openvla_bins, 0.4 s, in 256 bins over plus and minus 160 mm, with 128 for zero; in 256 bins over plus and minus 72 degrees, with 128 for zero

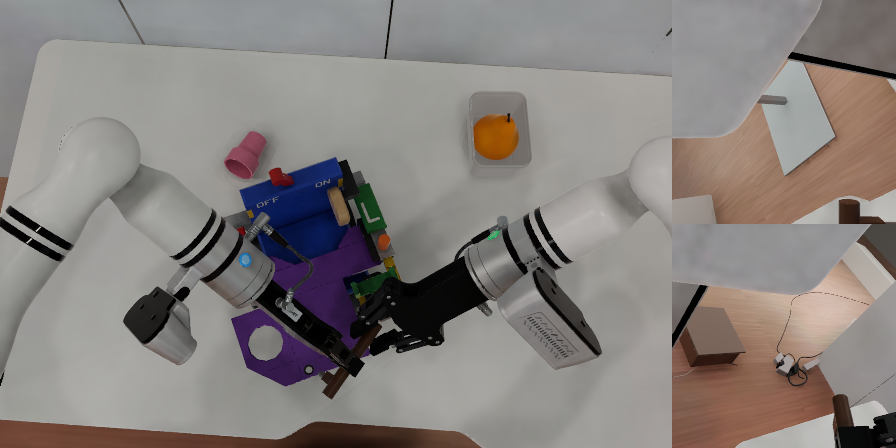R 39 116 678, -74 50 45, -66 -63 -40, 27. L 11 143 672, 66 63 40, -47 -7 88, 12. Camera 920, 0 -30 -95

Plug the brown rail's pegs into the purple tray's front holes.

126 129 129 128 128 127 0 128 128 128 128 128 128 0
